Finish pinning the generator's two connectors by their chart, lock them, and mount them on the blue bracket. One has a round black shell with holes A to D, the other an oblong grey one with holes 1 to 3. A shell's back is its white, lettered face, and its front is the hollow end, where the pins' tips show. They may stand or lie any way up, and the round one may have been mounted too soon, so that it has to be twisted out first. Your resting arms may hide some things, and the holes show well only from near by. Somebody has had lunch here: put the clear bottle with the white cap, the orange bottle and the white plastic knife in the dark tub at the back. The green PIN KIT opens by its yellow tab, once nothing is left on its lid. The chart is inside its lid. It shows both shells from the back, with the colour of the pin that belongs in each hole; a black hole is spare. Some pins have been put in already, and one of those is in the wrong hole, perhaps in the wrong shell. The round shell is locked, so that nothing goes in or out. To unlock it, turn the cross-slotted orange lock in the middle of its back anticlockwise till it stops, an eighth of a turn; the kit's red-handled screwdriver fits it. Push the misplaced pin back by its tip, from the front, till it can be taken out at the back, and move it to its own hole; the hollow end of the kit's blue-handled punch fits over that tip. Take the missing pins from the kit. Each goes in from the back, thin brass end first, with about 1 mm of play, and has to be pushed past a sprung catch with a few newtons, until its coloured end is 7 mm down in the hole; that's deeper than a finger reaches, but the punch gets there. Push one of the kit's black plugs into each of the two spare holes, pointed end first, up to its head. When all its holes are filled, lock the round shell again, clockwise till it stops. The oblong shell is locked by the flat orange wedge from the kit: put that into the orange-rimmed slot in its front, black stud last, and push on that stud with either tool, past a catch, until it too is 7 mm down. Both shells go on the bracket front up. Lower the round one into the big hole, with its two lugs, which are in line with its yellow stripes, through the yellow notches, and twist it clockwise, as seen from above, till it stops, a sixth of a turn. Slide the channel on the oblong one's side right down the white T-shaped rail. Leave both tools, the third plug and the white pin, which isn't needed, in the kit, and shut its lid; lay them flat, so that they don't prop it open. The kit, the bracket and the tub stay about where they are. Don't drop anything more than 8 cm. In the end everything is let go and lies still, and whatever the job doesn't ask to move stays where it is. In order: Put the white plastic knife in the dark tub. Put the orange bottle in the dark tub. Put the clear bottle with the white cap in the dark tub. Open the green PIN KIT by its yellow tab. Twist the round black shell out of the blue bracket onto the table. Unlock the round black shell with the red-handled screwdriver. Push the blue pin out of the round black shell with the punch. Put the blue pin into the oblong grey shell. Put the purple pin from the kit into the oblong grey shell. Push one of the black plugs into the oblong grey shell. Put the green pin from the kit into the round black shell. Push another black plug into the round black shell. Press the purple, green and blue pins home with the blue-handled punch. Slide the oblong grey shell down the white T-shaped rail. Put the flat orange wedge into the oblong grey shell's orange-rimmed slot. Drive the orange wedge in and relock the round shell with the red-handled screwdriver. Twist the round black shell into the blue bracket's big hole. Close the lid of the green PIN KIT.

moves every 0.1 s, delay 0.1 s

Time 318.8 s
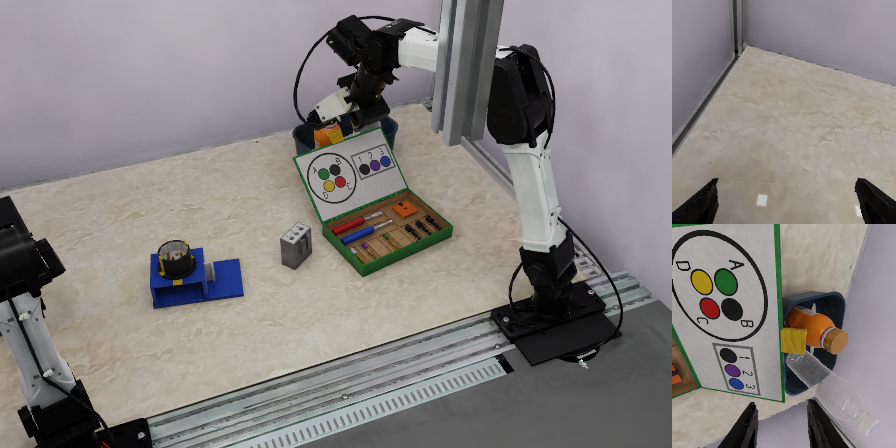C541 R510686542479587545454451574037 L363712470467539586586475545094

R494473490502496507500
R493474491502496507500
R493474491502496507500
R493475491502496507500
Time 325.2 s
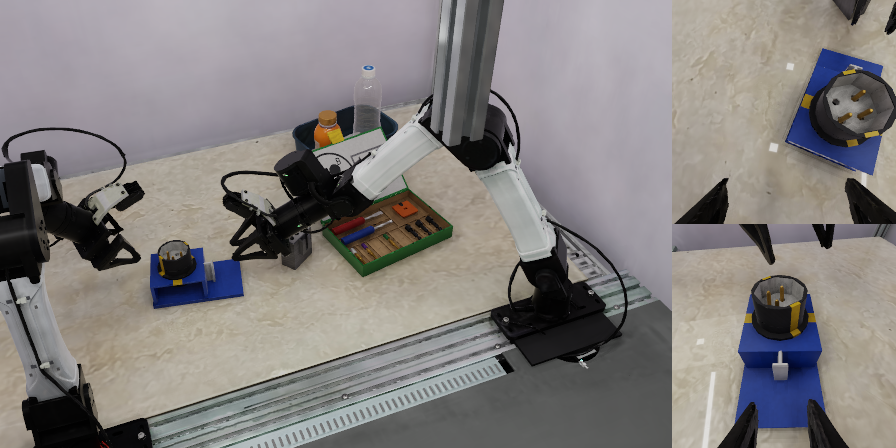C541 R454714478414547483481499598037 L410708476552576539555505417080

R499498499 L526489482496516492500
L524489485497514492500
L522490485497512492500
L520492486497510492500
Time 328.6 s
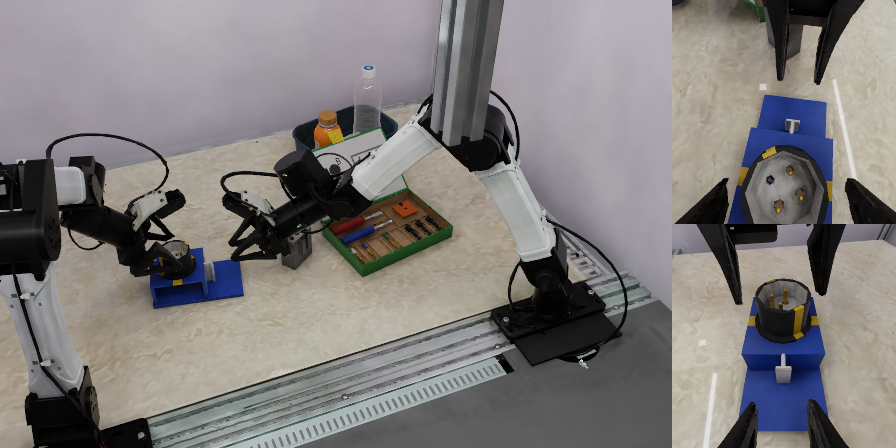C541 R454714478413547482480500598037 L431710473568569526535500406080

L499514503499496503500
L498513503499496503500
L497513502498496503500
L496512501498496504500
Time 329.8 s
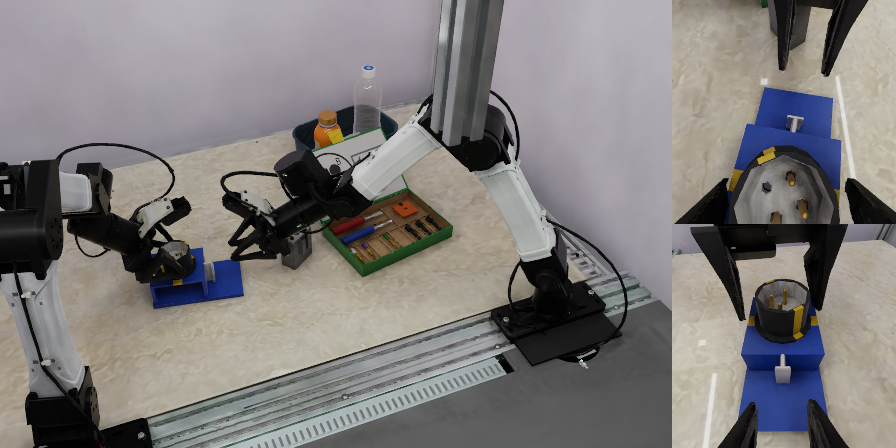C541 R454714478413547482480499598037 L432714473565571526538499408073

L500498502501500500460
L500498500500500500460
L500498500500500500460
L500498500500500500460
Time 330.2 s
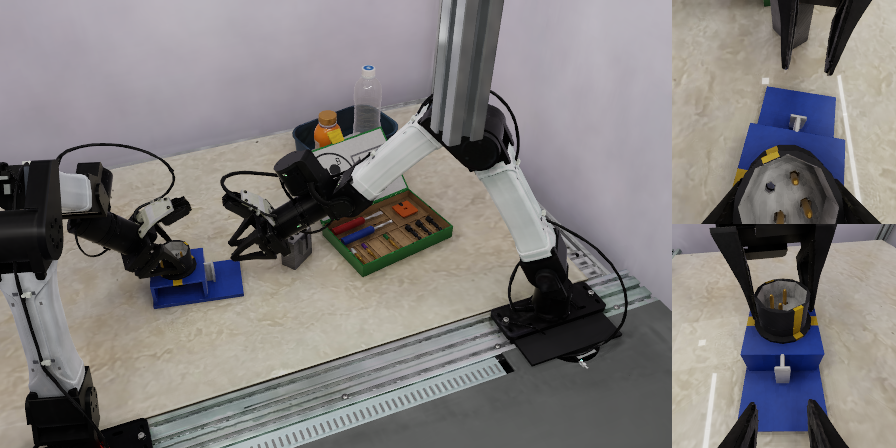C541 R454714478413547482480499598037 L432714474565571527539500408056

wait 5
R497502500
R495504499500500499500
R489511498500501498500
R486519496500501496500
R489525495499500494500
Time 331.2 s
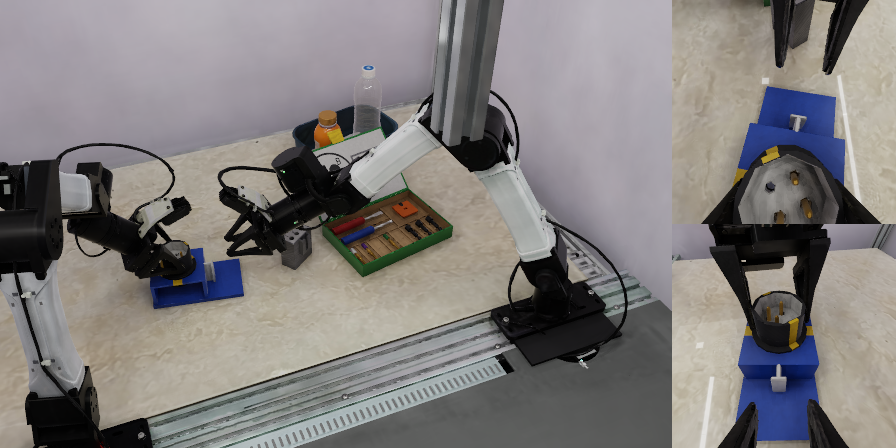C541 R451711479412545483480498598037 L432714474565571527539500408056

R491531494499500493500
R494529496499500493500
R493526497499501494500
R493523496499500495500
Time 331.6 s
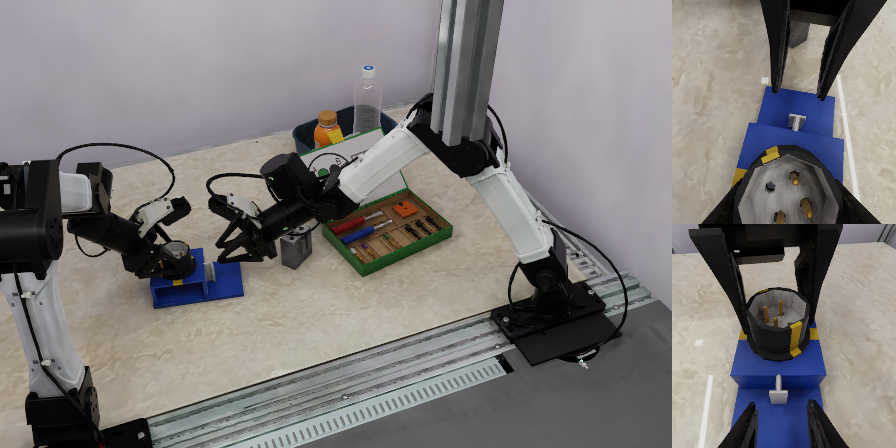C541 R447715478413547483480498598037 L432714474565571527539499408056

R497521496499500495500
R497521496499500495500
R497521496499500496500
R495521496499500496500
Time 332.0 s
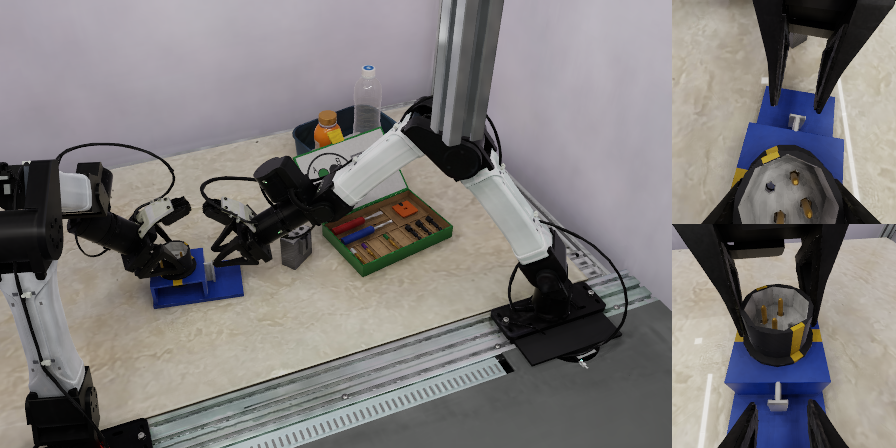C541 R445717477414548484480498598037 L432714474565571527539499408056

R496521496499500496500
R497519496499500496500
R500517497499500497500
R501516497499500497500
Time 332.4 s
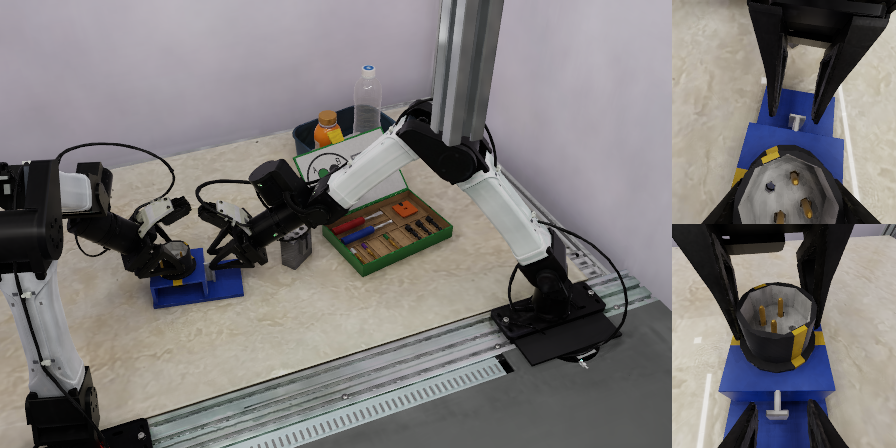C541 R444718477414549484480498598037 L432714474565571527539499408056

R502516497498500497500
R502516497498500497500
R502516497499500497500
R502515497499500497500
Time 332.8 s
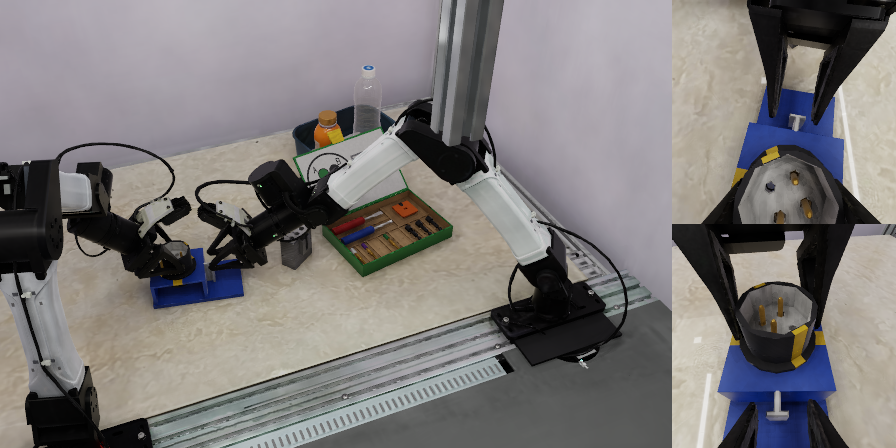C541 R444719477415549484480498598037 L432714474565571527539499408056

R501510497499500498464
R501504499499501499464
R500500500499501500480
R500500500499501500485
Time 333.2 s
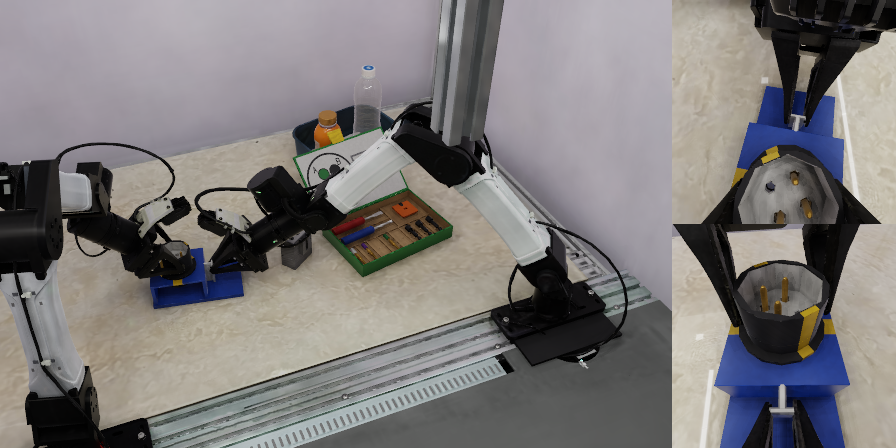C541 R444722476416551483480499598016 L432714474565571527539499408056

R500500500500501500485
R500500500500500500485
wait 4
L499499505501496499490
L498498510502492499490
L498498509502493500490
L497498508502490500490
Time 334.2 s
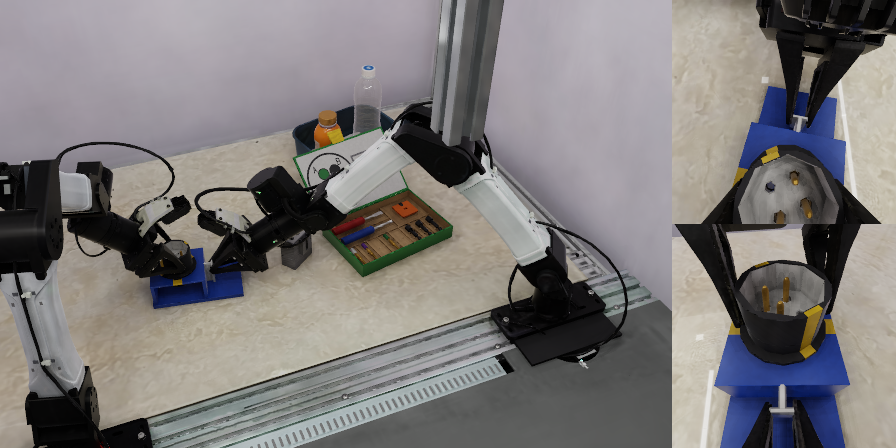C541 R444722476416551483480499598016 L431714474564572527541498409056

L497498508503487500490
L496498507503483499490
L496498507503481499490
L496498507503480499490
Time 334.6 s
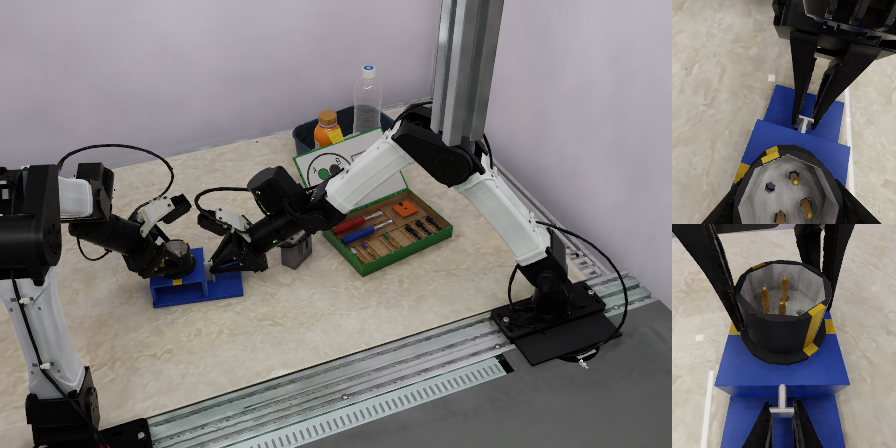C541 R444722476416551484481499598016 L431714474561572534550498413056

L496498507502480499490
L496499507502480499490
L495499507502480499490
L495499506502480499490
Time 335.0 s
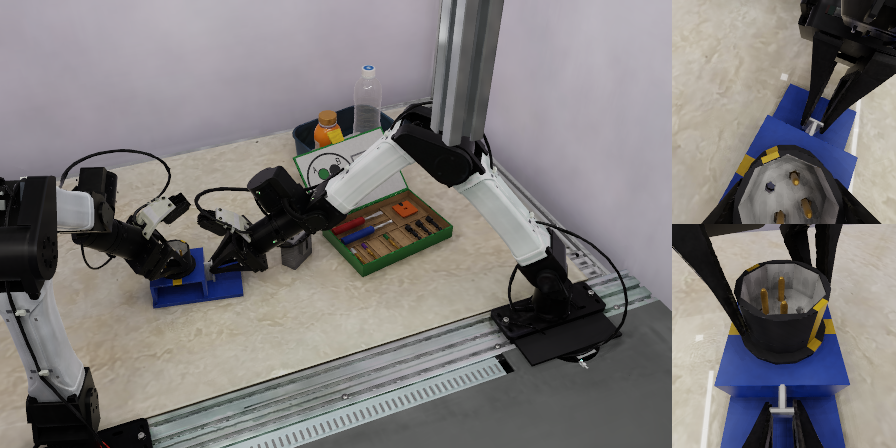C541 R444722476416551484481499598016 L431714474554572543563499422056

L494499506502479499490
L494499506502479499490
L493499506502478499490
L493499506502478499490
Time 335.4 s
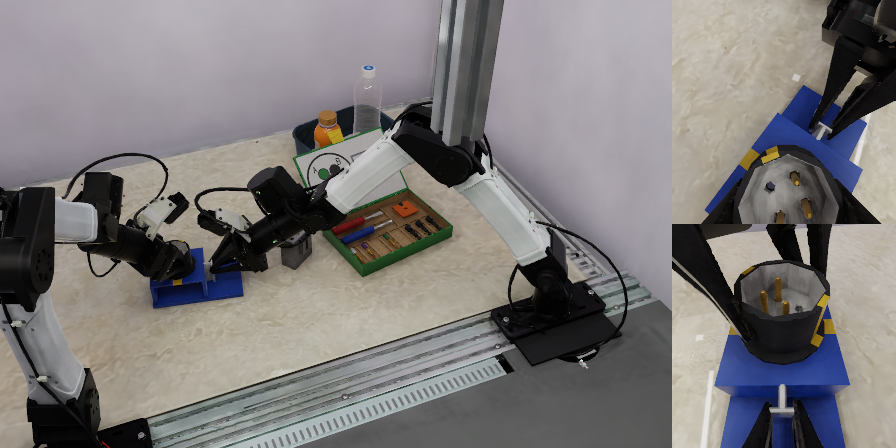C541 R444722476416551484481499598016 L431714474547572551574499433056

L492500505502477499490
L492500505502477499490
L491500505502476499490
L491500505502477499490
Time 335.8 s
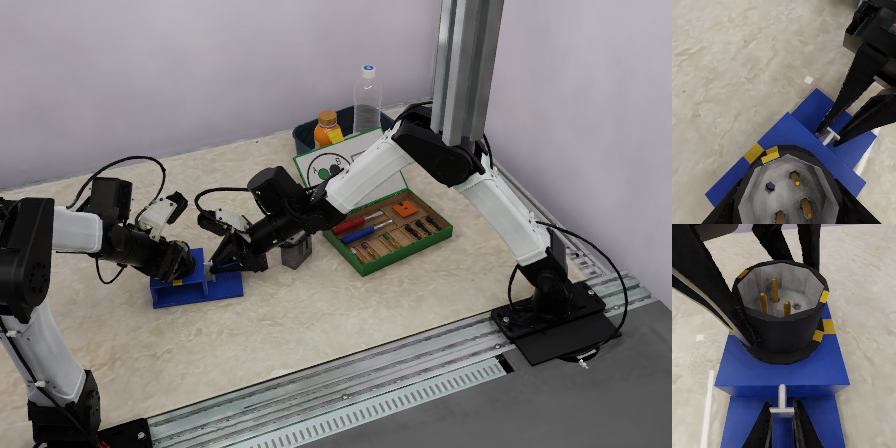C541 R444722476416551483480499598016 L431714474538572558584500446056

L491501505502477499490
L490501505502476499490
L490501504502476499490
L490501504502476499490
